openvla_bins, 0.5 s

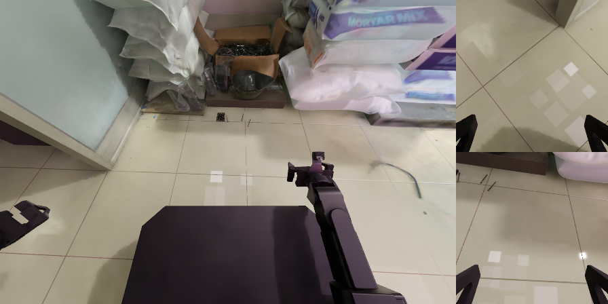R 292 48 555, 9 -48 87, 99 -5 -13, 99. L -539 192 374, -41 9 91, 68 -64 37, 99. Base. Camera 770, 0 -50 -87

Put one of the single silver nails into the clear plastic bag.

128 128 128 128 128 128 253 128 128 128 128 128 128 253 146 123 121
